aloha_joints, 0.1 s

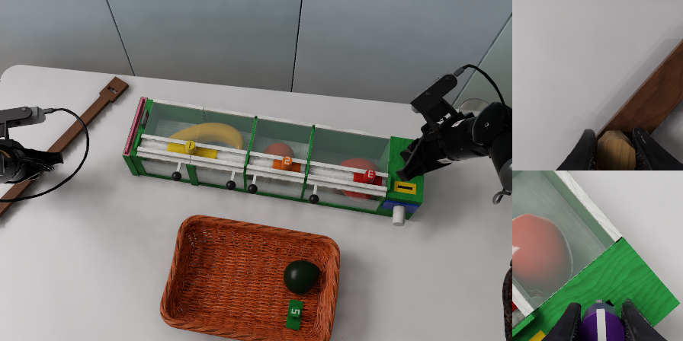R joints 1 112 -82 20 48 -58, 449 -254 137, 28 30 -91, 73 -69 0, 22. L joints 22 111 -55 12 13 -10, 377 447 36, 34 11 -94, 30 -95 0, 18. Camera 20 -35 939, 41 5 -91, 12 -99 0
[0.377, 1.942, -0.952, 0.209, 0.224, -0.171, 0.18, 0.012, 1.962, -1.431, 0.343, 0.837, -1.012, 0.22]

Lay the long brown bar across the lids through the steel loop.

[0.322, 1.837, -0.979, 0.176, 0.347, -0.170, 0.04, 0.012, 1.928, -1.462, 0.319, 0.895, -0.974, 0.10]
